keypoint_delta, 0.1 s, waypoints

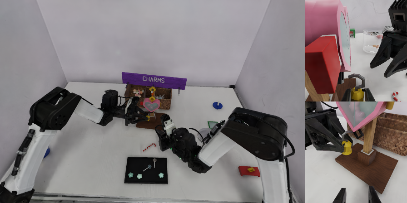R 47 618 495, -50 27 82, 86 0 51, 27. L -19 599 561, 99 10 -13, -14 3 -99, 17. Camera 691, 1 67 75, 100 -2 0

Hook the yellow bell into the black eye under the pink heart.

R501499501502500501494500497 L503505502501499513498501486
